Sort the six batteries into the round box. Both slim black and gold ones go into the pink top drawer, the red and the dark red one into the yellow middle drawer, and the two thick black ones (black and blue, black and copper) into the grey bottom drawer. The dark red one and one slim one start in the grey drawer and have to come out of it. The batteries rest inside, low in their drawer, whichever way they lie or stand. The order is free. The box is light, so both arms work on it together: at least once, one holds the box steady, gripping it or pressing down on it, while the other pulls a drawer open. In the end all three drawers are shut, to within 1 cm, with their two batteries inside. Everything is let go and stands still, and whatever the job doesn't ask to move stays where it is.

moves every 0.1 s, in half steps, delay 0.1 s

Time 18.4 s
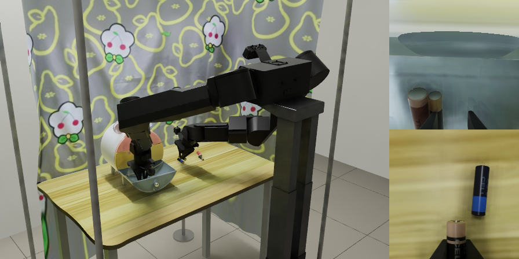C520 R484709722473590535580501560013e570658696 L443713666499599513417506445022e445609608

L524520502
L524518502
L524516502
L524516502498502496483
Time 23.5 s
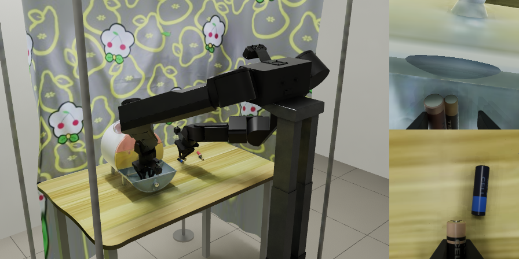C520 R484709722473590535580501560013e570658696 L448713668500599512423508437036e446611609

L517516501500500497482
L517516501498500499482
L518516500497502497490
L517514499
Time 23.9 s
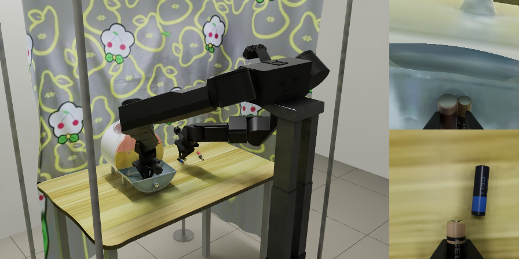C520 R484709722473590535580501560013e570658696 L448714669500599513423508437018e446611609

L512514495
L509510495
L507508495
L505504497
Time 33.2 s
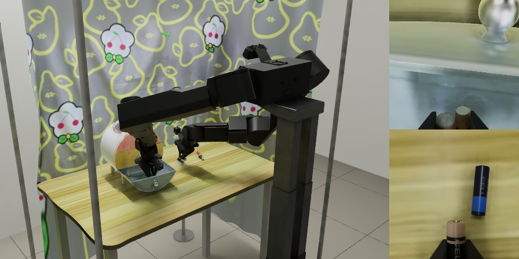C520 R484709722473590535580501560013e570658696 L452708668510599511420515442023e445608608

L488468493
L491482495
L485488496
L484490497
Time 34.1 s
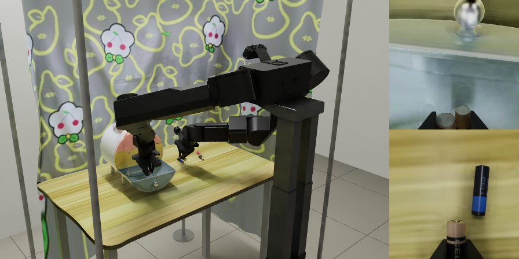C520 R484709722473590535580501560013e570658696 L450704666509599514420515441023e443604603

L500496503
hold
hold
hold
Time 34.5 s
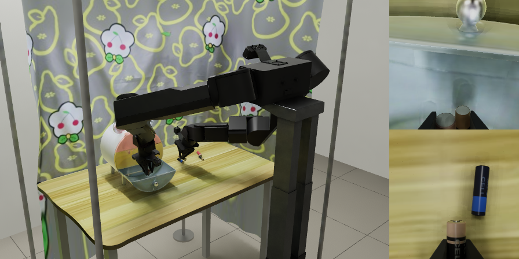C520 R484709722473590535580501560013e570658696 L451703667509599514420515442023e443604603

hold
L510486501500498497500
L523472504501496496500
L546458507506490492500
L566454506508488491500
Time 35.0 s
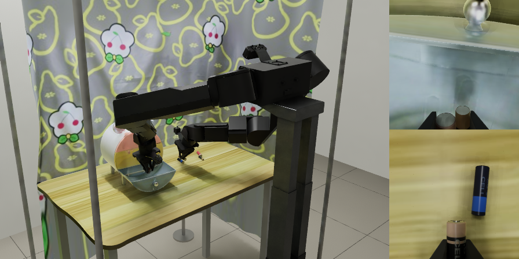C520 R484709722473590535580501560013e570658696 L453699667509598516424517437023e442603601

L567462501506492490500
L572480492506484490500
L575494485505474491500
Re497492510 L572508477501482490500
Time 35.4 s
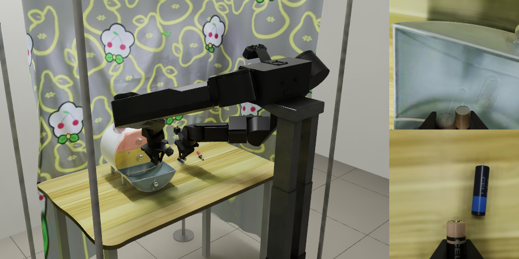C520 R484709722473590535580501560013e570658696 L461691668508597523433522429023e442603598

Re497490510 L583520470497482487500
R500496506 L580516473501472490500
L571512481503484490500
L577514476502484488500
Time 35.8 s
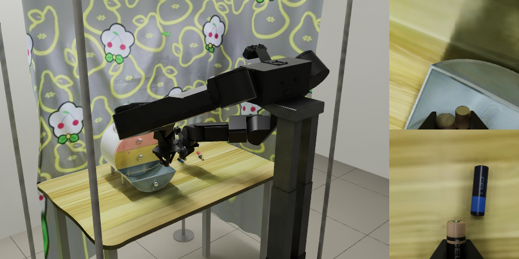C520 R484709722473590535580501560013e569657697 L473692665508596526448526419023e443612593

L576510478502472491500
L577512483503484487500
R499494489501494498490 L577518483503482487500
R497488482504488498490 L570516488504470493500
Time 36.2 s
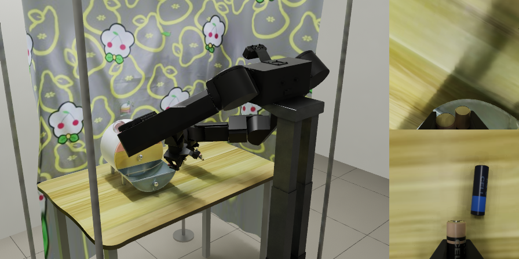C520 R484709722473590535580500561013e570657698 L482693660503596529466528410023e448626586

R493476468507478501490 L577526489505468488500
R493470455509470502490 L573536485502468486500e549582476
R492466444512464502490 L549534489502464488500e538556477
R495470438510462501490e517494520 L530538489500464494500
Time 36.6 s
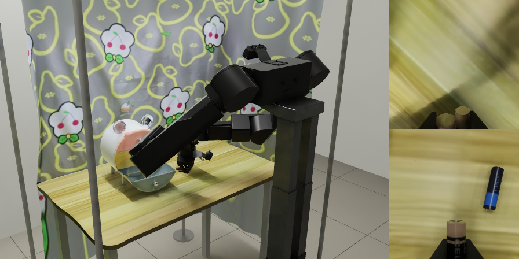C520 R482703716467588536569496572013e572656700 L491696658499594533487533406023e455640581

R494472435510462501490 L534544487499464492500
R496468439510462501490 L537550487501464490500
R489458444510462503490 L532548487499464489500
R488456446512462505490 L526548488498464490500
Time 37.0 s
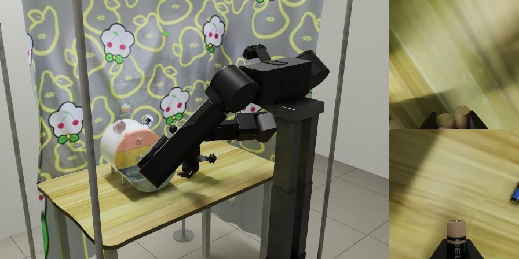C520 R482698704459585532548491587013e575655704 L493702657490593535513536408023e462648576

R488462446510464503490 L526548491498462493500
R485468443509464502490 L529550490498462493500
R475472445507462504490 L530550489498466490500
R468476447506462505490 L526550488499466492500
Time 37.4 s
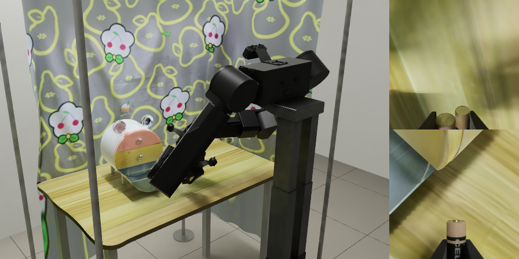C520 R479691693449583525523485596013e575652707 L494709657482593533538538416023e470655572

R460486451500464506490 L520550488500474494500
R452494449495464506490 L526554488496484492500
R442502454495468506490e463492485 L523546491495492493500
R432510456493470505490e453490479 L521538494497498495500
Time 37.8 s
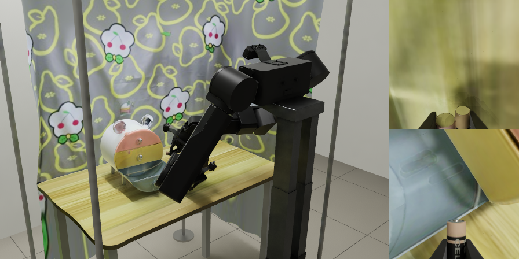C520 R471688683440580509495485599013e571649708 L494716656477592531552538423023e475660570

R450512469493484502490 L522528495
R451516490503488500490 L525522489495500496500
R442528485507478498490 L528518492
R448526485507484495490 L529516493497502495500
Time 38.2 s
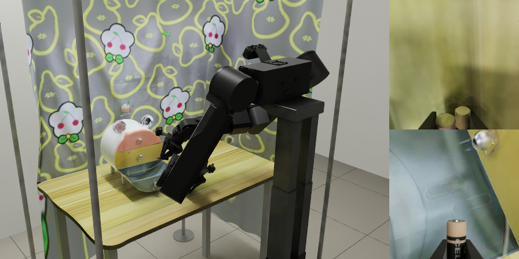C520 R462690676437578497478485596013e564646706 L493718656477592531552539424023e476660570

R458536488513490490490 L526516493498500493514
R463550495519488487490 L525516492497500495514
R472540500515494489490 L521512494498500496509
R477524502511498493490 L515496494
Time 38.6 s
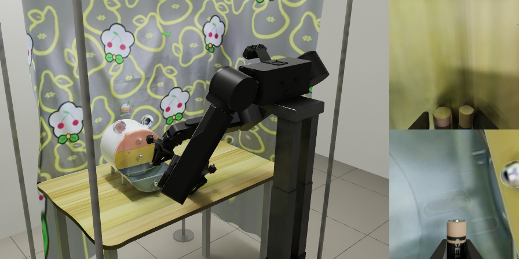C520 R454696674442581498467479592013e554641702 L494718656477593530553538424034e477661570

R483524501512496495490 L516482493
R488520498508498494490 L515472492
R489506491 L510466498
R492500491 L499468502
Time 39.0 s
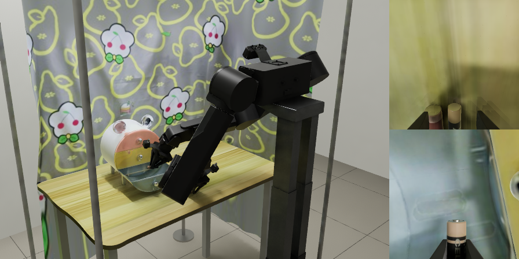C520 R452700675444583502465474590013e550639700 L497716655479593529553536423035e477661570

R492500494 L497474500
R494500492 L497478500
R494500492 L494478500
R494498492 L494478500
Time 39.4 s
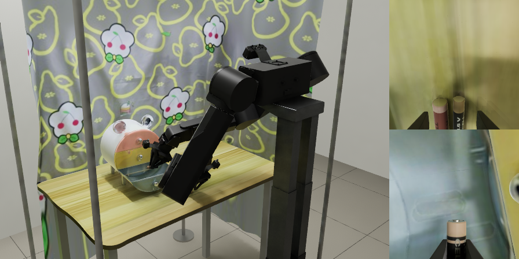C520 R452700675444583502465474590013e549639699 L498713655480593529553536423035e477661570

R497500495 L493476499
L492478501
L489484501
L487488500
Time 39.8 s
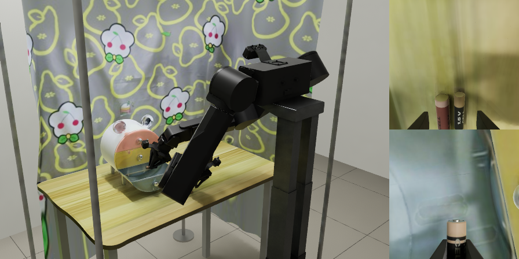C520 R451700675444583502465474590013e549639699 L499710655480593530553536423035e477661570

L488492498
L487492500
L486492498
L486492498
L491494498
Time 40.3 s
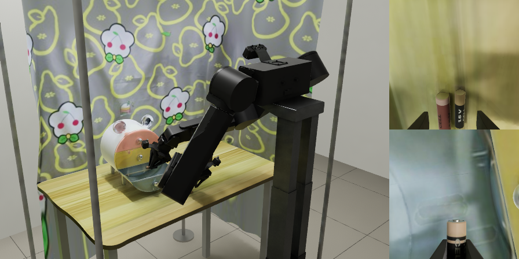C520 R451700675444583502465474590013e549639699 L498710654480593529554536423035e477661569

L496496502
L497496503
L497498503
L497498503
L496498502
L497498503
hold
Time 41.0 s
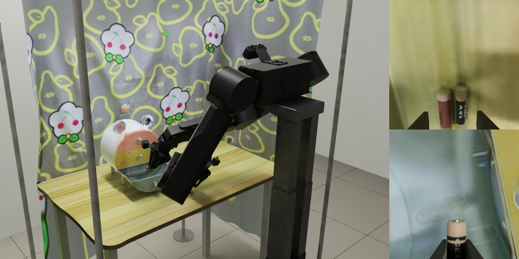C520 R451700674444583502465474590013e549639699 L498709654480593530553536424035e477660569

hold
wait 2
R500514503 L494500498504496498507
R500528503500496500490 L491500495507492495507
R502542507 L483502486512484495500
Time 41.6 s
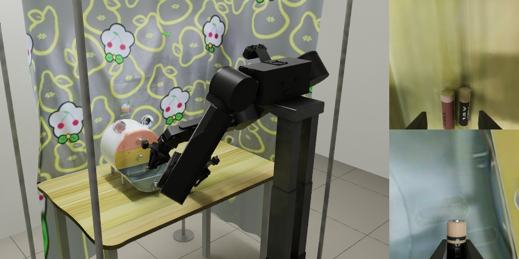C520 R450701674444583501464474590013e548639698 L497708655480593532555537425039e477660568

R505548509501498498490 L483506480518480491500
R508542506 L491514467517478486500
R508534506 L486512467519476484500
R503518503 L483508470520476485500
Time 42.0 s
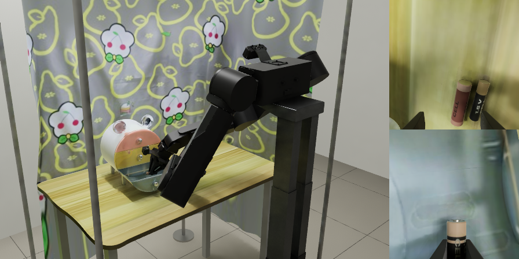C520 R451708676444583500462474589013e547639696 L492707655482588543568543441041e478659560

R503508500 L480508470519476487500
R503502497500500500514 L485512472519476487500
R503502497500500500514 L485512472519476487500
R504484495500500500512 L485514469517476486500
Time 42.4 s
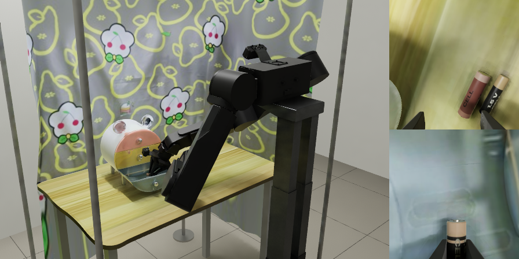C520 R451709676444583501463474589018e547640696 L487706653481581556581545462041e482657549

R505468491 L482516469517476486500
R505440488498500506500 L483516470517476486500
R510424498499502507500 L485520469516476484500
R509438508499502507500 L496522473507484488500
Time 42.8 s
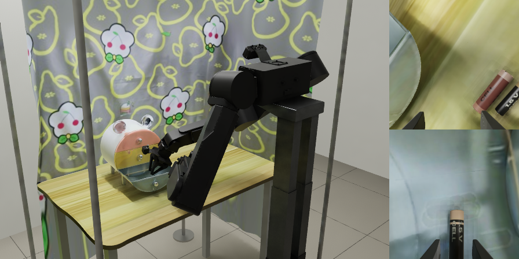C520 R453702673445584503463473589023e549640698 L481705650477571567590542487041e488656542

R515436513499504510500 L497522476506486490500
R527428518498508512500 L494516479513482488500
R531432519498508512500 L495520478510482488500
R541460529494518508500 L501522477513480485500
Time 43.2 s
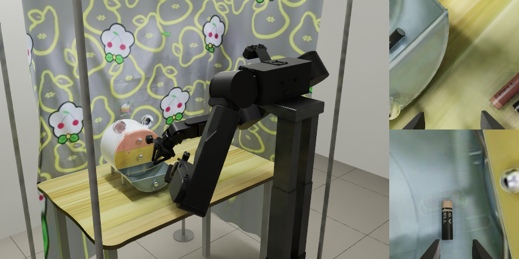C520 R456691675441581506469471590023e555641703 L477705647473566571592538499041e492656537

R549482528489528504500 L495518481520476483500
R561502533484532500500 L491522474520474483500
R558506536484532500500 L489524473518474481500
R554502538486534498500 L489522473518474481500
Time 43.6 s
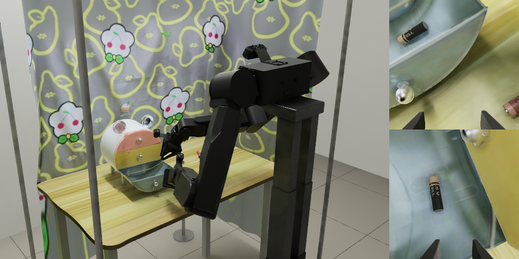C520 R465690680443581511487477597023e563646705 L473704646468556576594529518041e497657535

R553502537487534500500 L488522474520474483500
R533498526493520502500 L500524479509482486500
R532500524492516501510 L502526479507484488500
R534496531492522501510 L497516482514482486500
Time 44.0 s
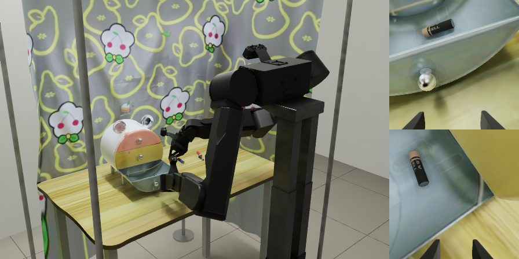C520 R473692684447583516506485599027e570651705 L469704644461547579592517535041e504659534

R534498531493520499507 L498524477509482486500
R528502523496514499500 L497526482510484488500
R519496521496512502500 L495526488513482485500
R519496518496508502500 L495528488507484488500
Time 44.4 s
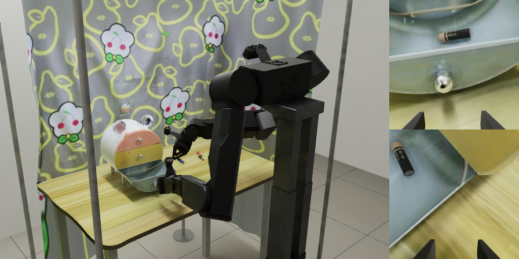C520 R477693687449584518517489598031e573653705 L465704642455541579588506547041e508661534

R516498519 L501524496504490493500
R511498517 L503522500502494494500
R508496515 L500522503502496494500
R508494515 L496520507501496496500
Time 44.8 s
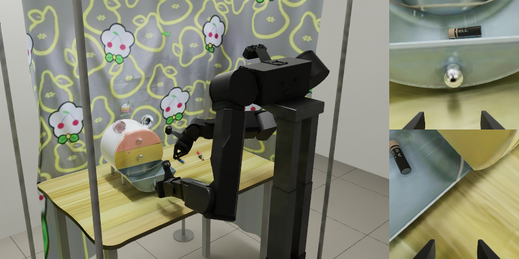C520 R478693687450585518518490598031e574654705 L464707642453541578586503550041e510662535

R508496515 L497514510
R507498511 L502510507
R503500505 L507510504
L507510501
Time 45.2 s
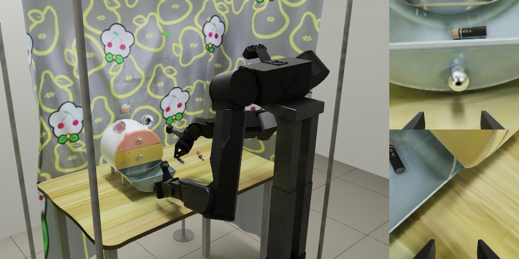C520 R478692689450584518519490598031e575654705 L462708643452540578586502551041e510663537

L509510502
L507510501
L509510502
L507508501
L504504501
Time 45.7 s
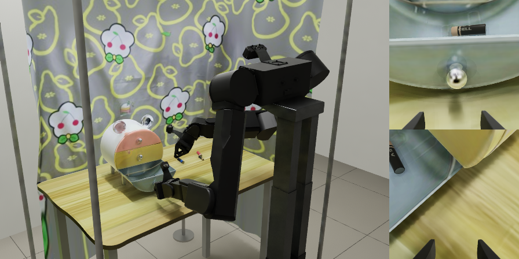C520 R479692689449584518519490598031e576654705 L463708643452541578586501552041e510663537

hold
hold
R497498510502504501500e500502497
R485494537500516506500e495506491
R471492575501530508500e489510483
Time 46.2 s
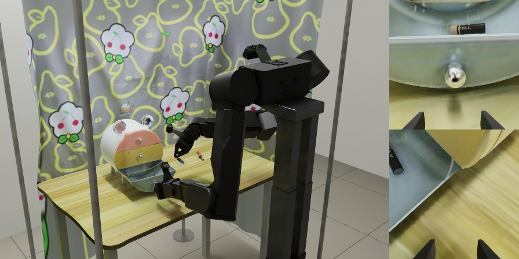C520 R478692691449584519521491597031e576654705 L463709643452541578586501552041e511664537

R466498605498544506500e479514472
R473510616493552505500e471518460
R489530616489554504500e472520453
R514558608484556497500e473522451
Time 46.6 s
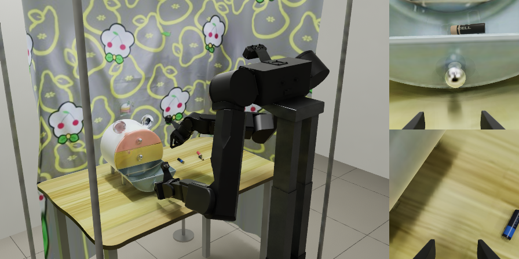C520 R474689713451580534550494586031e574657700 L463709643452541578586501552041e511664537

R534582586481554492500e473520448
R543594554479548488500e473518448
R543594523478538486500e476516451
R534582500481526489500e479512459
